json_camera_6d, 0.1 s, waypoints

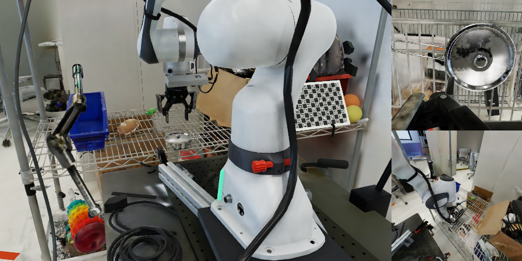R -67 -38 1087, -1 93 37, -93 12 -34, 69. Camera 467, -1 -93 -37
{"arm": {"position": [-0.067, -0.038, 1.087], "rotation": [0.360, 0.353, -0.864, -0.933, 0.124, -0.338], "gripper": 0.069}}

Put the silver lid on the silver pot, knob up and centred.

{"arm": {"position": [-0.065, -0.073, 1.067], "rotation": [0.361, 0.346, -0.866, -0.933, 0.136, -0.335], "gripper": 0.089}}
